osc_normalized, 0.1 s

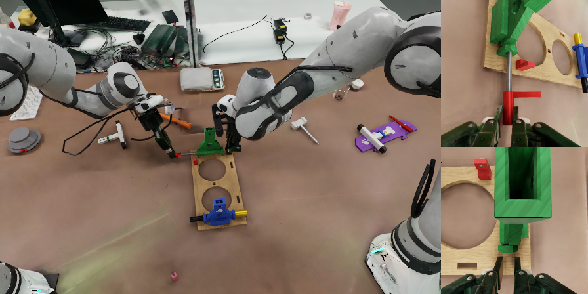R 434 -92 25, 0 23 -97, 100 4 1, 18. L 432 118 31, -58 -42 -70, -76 -2 65, 15. Camera -202 3 857, 62 -6 -79, -10 -99 0

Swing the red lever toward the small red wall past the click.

[0.000, 0.000, 0.000, -0.005, 0.000, 0.005, 0.59, -0.003, 0.000, 0.001, 0.000, 0.000, 0.000, 1.00]
